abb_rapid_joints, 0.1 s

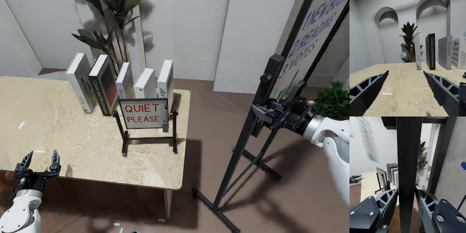R joints -51 -44 67 -83 46 24 43, 597 -163 352, 61 77 -17, 78 -62 0, 30. L joints 102 -59 -119 -66 -29 -21 -22, 430 609 125, 97 24 3, 25 -96 -11, 78. Camera 79 38 852, 64 9 -76, 14 -99 0
T_ROB_R: MoveAbsJ [-50.9,-44.0,66.9,-83.3,45.7,24.0,42.8], vmax, fine, tool0;
T_ROB_R: g_MoveTo 30.2;
T_ROB_L: MoveAbsJ [102.3,-58.7,-119.2,-66.1,-29.5,-20.8,-22.2], vmax, fine, tool0;
T_ROB_L: g_MoveTo 77.8;

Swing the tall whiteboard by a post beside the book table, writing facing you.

T_ROB_R: MoveAbsJ [-51.0,-44.2,66.9,-83.6,45.7,24.1,42.4], vmax, fine, tool0;
T_ROB_R: g_MoveTo 0.3;
